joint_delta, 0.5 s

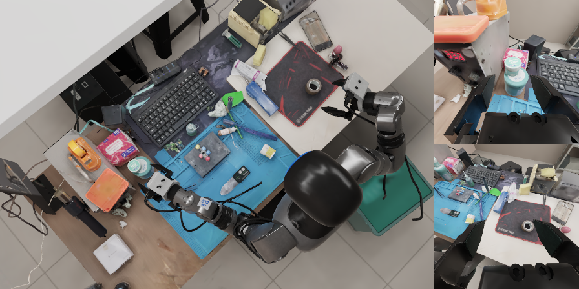R joints 14 -35 -69 -49 14 76 83, 161 -278 202, 75 31 -59, 34 -94 -5, 82. L joints -26 5 26 -21 7 53 -5, 363 256 116, 90 24 -36, 25 -97 0, 60. Camera 122 203 1201, 15 -15 -98, -68 -73 0

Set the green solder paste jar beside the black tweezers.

L473506500543505482505499
